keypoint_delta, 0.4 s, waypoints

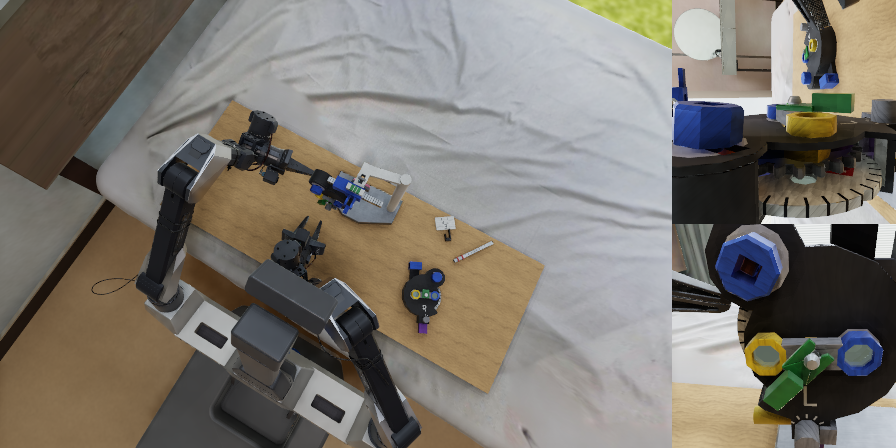R -59 1045 250, 32 40 86, 94 0 -35, 33. L -64 1010 378, 92 25 -32, -23 97 11, 0. Camera 1229, 0 97 23, 100 0 0

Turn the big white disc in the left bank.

R500500500504500499496500502 L513505489498499493497499493
